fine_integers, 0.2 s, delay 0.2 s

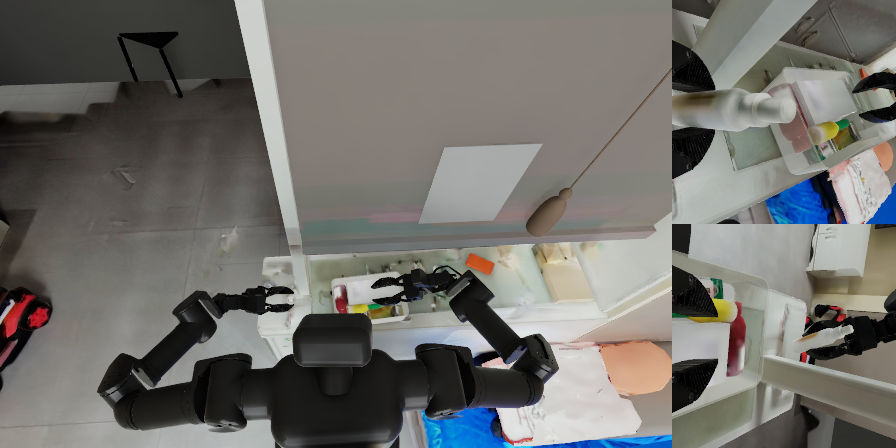R 350 -154 111, 5 89 -45, 99 2 15, 38. L 359 144 81, 23 -79 -57, -91 4 -42, 31. Camera -130 4 1331, 53 -3 -85, -5 -100 0
34979,-15422,11115,-14871,-16684,-10700,3767,35865,14437,8128,15408,-19959,12213,3133

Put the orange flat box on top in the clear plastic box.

40661,-24744,10475,-19324,-12372,-13249,6439,31209,10291,10073,10381,-24829,13888,1701
